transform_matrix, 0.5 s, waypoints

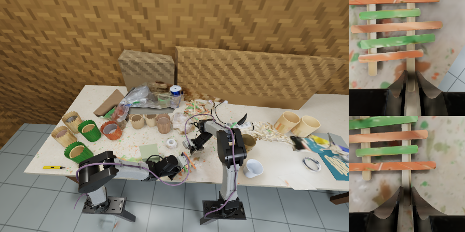R 301 -156 36, -36 57 -74, 85 53 0, 10. L 186 -69 33, 39 -63 -68, -86 -51 -1, 10. Camera -126 -51 903, 65 1 -76, 3 -100 1
right matrix: -0.391 0.848 -0.356 0.301 0.631 0.529 0.567 -0.156 0.670 -0.003 -0.743 0.036; gripper: 0.010
left matrix: 0.336 -0.859 0.385 0.186 -0.586 -0.511 -0.629 -0.069 0.738 -0.015 -0.675 0.033; gripper: 0.010

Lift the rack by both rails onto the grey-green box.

right matrix: -0.307 0.901 -0.307 0.311 0.665 0.434 0.608 -0.105 0.681 -0.017 -0.732 0.151; gripper: 0.000
left matrix: 0.281 -0.912 0.298 0.196 -0.639 -0.410 -0.651 -0.010 0.716 -0.008 -0.698 0.143; gripper: 0.000
